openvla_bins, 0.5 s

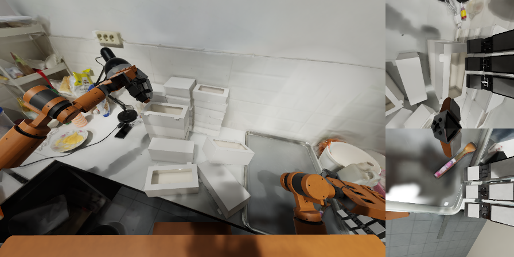R 575 335 543, -27 79 55, -50 -60 62, 40, tips -135 -54 130, -140 -99 129, -116 -127 127, -95 -154 115. L -227 -144 644, 43 77 48, -36 -35 87, 46, tips -133 60 128, -140 113 128, -116 139 128, -90 162 115. Base. Head 0 45. Camera 708, 0 -72 -70

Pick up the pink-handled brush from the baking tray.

119 146 129 126 126 133 88 128 128 128 128 128 128 128 128 128 128 128 128 128 128 128 128 128 128 96 128 128 128 128 128 128 128 128 128 128 128 128 128 128 128 128 128
